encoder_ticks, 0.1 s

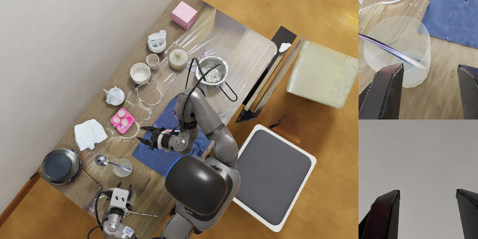R joints -111 -42 141 -44 -95 57 81, 286 -44 197, 89 22 -40, -24 97 -1, 32. L joints -3 50 18 -33 -14 36 -68, 230 139 146, 37 -73 -58, -92 -36 -13, 31. Camera 56 49 1202, 14 -20 -97, -82 -57 0
785,1576,3653,1542,971,2691,2966,32,2018,2620,2255,1667,1891,2457,1280,31

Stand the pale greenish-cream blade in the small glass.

785,1509,3674,1516,961,2666,2912,32,1984,2630,2205,1655,1905,2477,1293,30
